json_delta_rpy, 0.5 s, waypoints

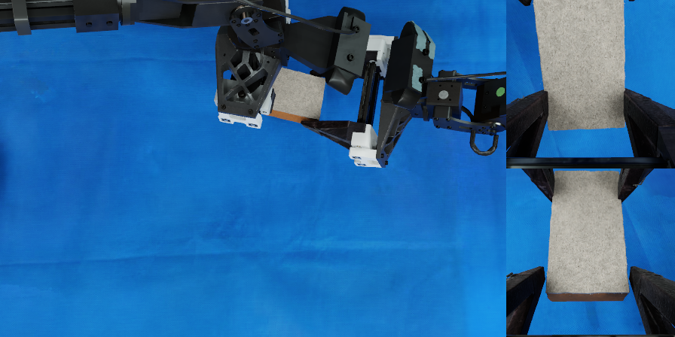R 84 -56 104, 18 91 -37, 98 -18 3, 63. L 96 14 123, -2 -10 -99, -98 21 -1, 51. Camera -168 22 776, 23 0 -97, 1 -100 1

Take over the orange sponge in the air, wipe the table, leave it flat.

{"right": {"position": {"x": 3.9, "y": 13.3, "z": -1.8}, "rotation": {"roll": -0.5, "pitch": 0.8, "yaw": -0.4}}, "left": {"position": {"x": 0.0, "y": -0.1, "z": -0.1}, "grip": 0.76}}
